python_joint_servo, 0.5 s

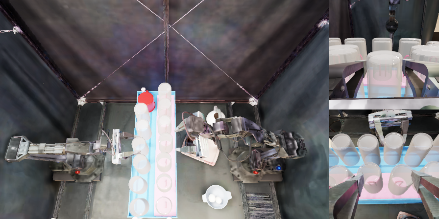R joints -1 -9 -30 2 73 -3, -2 -43 532, -2 82 -58, 100 3 1, 63. L joints 4 -43 58 1 -20 1, 26 123 367, 7 -99 13, -100 -7 0, 55. Camera -208 -7 1213, 43 2 -90, 1 -100 -1
right.servo_j([-0.020, -0.151, -0.523, 0.041, 1.276, -0.048])
right.gripper.move(0.063)
left.servo_j([0.066, -0.754, 1.008, 0.024, -0.357, 0.010])
left.gripper.move(0.055)

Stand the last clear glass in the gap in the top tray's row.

left.servo_j([0.059, -0.753, 1.009, -0.023, -0.357, 0.054])
left.gripper.move(0.063)
